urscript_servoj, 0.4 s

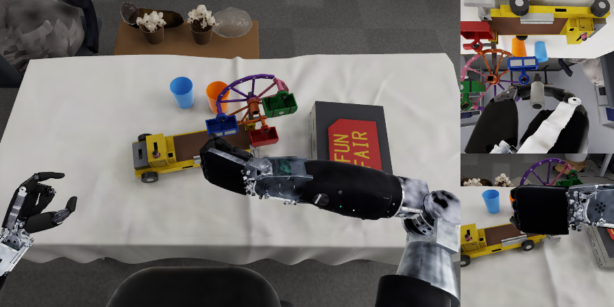R joints -77 -41 59 -109 70 -19 31, 373 -6 213, 79 29 -54, -29 95 8, 9, tips 28 26 141, 16 57 138, 2 26 75, -14 30 76, -32 34 79. L joints 17 72 -6 -107 35 -34 13, 313 308 171, 45 -89 13, 80 46 39, 44, tips -16 16 142, -6 82 138, 6 33 70, 22 35 69, 39 39 69. Camera 112 -23 772, 42 0 -91, -1 -100 0
servoj([-1.3451, -0.7156, 1.0217, -1.8953, 1.2196, -0.3330, 0.5422]) # right
rq_move(233) # right
set_thumb([0.028, 0.026, 0.141]) # right
set_index([0.016, 0.057, 0.138]) # right
set_middle([0.002, 0.026, 0.075]) # right
set_ring([-0.014, 0.030, 0.076]) # right
set_little([-0.032, 0.034, 0.079]) # right
servoj([0.2974, 1.2605, -0.0988, -1.8664, 0.6074, -0.5958, 0.2299]) # left
rq_move(149) # left
set_thumb([-0.016, 0.016, 0.142]) # left
set_index([-0.006, 0.082, 0.138]) # left
set_middle([0.006, 0.033, 0.070]) # left
set_ring([0.022, 0.035, 0.069]) # left
set_little([0.039, 0.039, 0.069]) # left

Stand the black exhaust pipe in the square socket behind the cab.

servoj([-1.5220, -0.4580, 0.9963, -1.5420, 0.8877, -0.4991, 0.6706]) # right
rq_move(255) # right
rq_move(132) # left
set_thumb([-0.016, 0.017, 0.142]) # left
set_index([-0.006, 0.081, 0.138]) # left
